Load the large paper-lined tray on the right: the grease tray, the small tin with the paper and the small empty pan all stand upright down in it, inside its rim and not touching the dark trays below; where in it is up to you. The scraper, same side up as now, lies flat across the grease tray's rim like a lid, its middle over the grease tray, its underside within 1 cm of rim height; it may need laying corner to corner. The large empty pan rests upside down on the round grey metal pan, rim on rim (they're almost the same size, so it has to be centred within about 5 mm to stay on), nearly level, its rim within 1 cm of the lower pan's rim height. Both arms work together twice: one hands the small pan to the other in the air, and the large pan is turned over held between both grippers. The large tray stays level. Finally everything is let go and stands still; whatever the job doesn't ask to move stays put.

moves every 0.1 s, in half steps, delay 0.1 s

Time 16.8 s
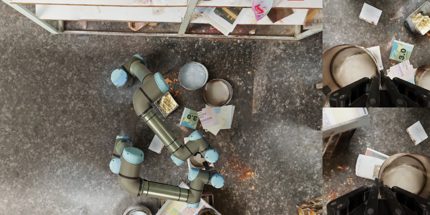C592 R584933137500600500450500587005 L575933173499600500505500600005

L500496500500498500522
L500494500500500500510
L500472500
L500454500
R499498496 L500434503
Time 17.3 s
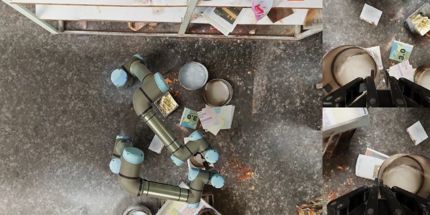C592 R584933137500600500450500587005 L575930173499600500504500600028

R499498493 L500432506
R491492460500498500496 L500452527
R488486431499496498496 L501474547
R480478385499494498496 L501496562
R475474365500492500496 L503496561
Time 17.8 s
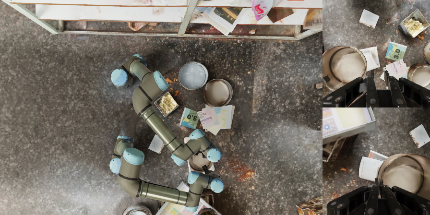C592 R583932129500600500449500586005 L575918179499600500505500600028

R471472345500490500496 L501502541
R473472344500490500496 L501502523
R473482344500492500496 L501502504
R474488342500492500496 L500502503
R474498345500492500496 L500502500
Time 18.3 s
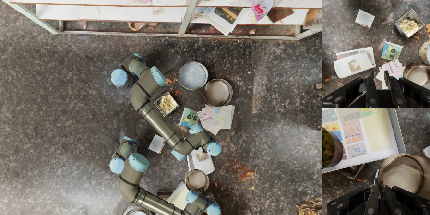C592 R577927094500600500443500582005 L575918186499600500505500600028

R475498344500490500496
R474500345500490500496
R473500344500490500496
R473500344500492500496
R474500342500492500496
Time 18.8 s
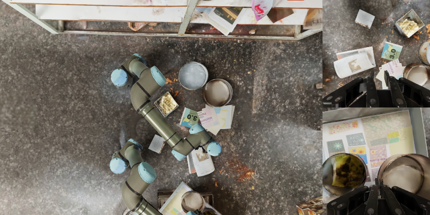C592 R571927058500600500437500578005 L575918186500600500505500600028

R474500345500490500496
R474500345500490500496
R478500365500492500496
R480500382500494500496
R486500430
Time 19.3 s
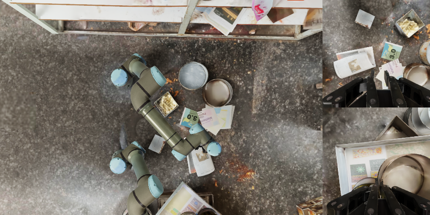C592 R565927024500600500432500573005 L575918186499600500505500600028

R491500460
R498500491
R499500496
hold
hold
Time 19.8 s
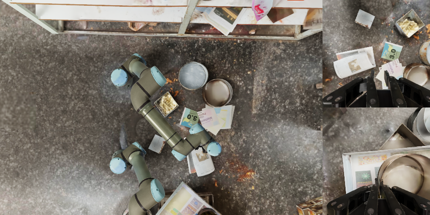C592 R564927017500600500431500573005 L575918186499600500505500600028

R500504500
R500508500
R500528500
R500546500
R500564500
R500568497
R501562492
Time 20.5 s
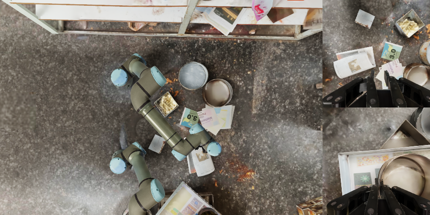C592 R564935017500600499431501573005 L575918186499600500505500600028

R501548483
R501530483
R499524487
R500518494
R499520498
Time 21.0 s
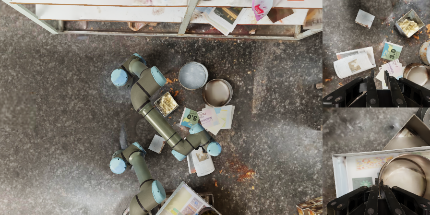C592 R565943014500600499431501572005 L575918186499600500505500600028

R498516501
R498512501
R500508500501498502517
R498506501501498502518
R498500501501500502518
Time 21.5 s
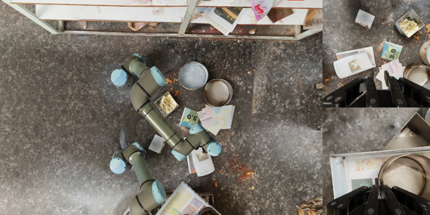C592 R565946014500600500431500572010 L575918186499600500505500600028

R500492500500500500507
R498464504
R495440507500496500500
R482428537499486498500
R470436563500474497500
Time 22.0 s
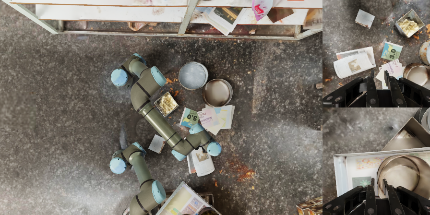C592 R564939015500600500430500571023 L575918186499600500505500600028

R449462606500458497500
R440482626500448497500
R431498643499440496500
R431498643499440496500
R429498644502440496500 L500506500
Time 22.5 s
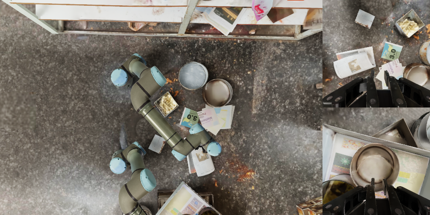C592 R551933040502600501409502541023 L575918186499600500505500600028

R430498645500442497500 L500512500
R431500643502442496500 L492542499499502498500
R431500643499442496500 L484564500
R431500643502440496500 L442592500497510500500
R429502647500440497500 L408598498496516501500
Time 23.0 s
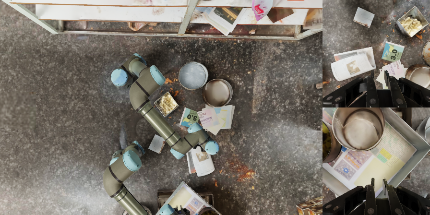C592 R535933072504600503400505496023 L573927186500600500506500600028

R429524644500440497500 L364608496494524502500
R429544644499442496500 L353608495493524501500
R431578643502442496500 L340610496493526501494
R429598644502442496500 L343608496493526501494
R429616644500440497500 L340608496493528501494
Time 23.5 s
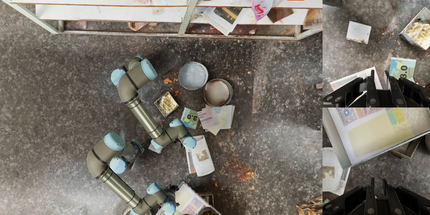C592 R519942105505600506413507451023 L543953185498600496523505597025

R429618644499440496500 L342610495493528501500
R429620641500440497500 L356610496493524501500
R431622640502442496500 L373610497494520502500
R442620619500452497500 L414600493496514501500
R453620599500460497500 L446594486497508500500
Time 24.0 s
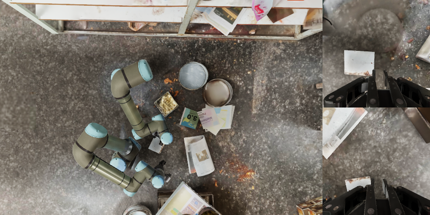C592 R503969137505600508444510418023 L510978185496600491541510591022

R477604565499478498500 L473568475
R493592546500488500500 L479548470
R506558532 L489518478
R506536529 L496506490
R504512517
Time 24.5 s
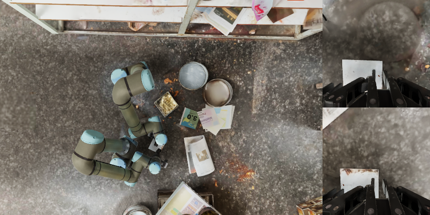C592 R500989150505600509457510410023 L504991180496599491543510590022

R501506507
hold
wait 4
R498508501500498500500 L500506500
R498514504502496499500 L497514500500496500500
R498520504 L497520500
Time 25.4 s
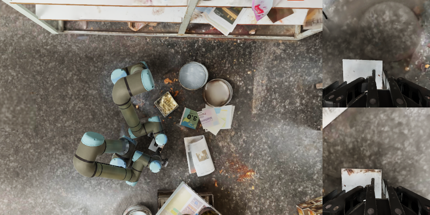C592 R501991151505599509457510410023 L504991180496599490543511590022

R500520503 L498522501
R500516500 L498518501
R500512500 L498516501
R500508500 L498514501
R498508501 L500512500
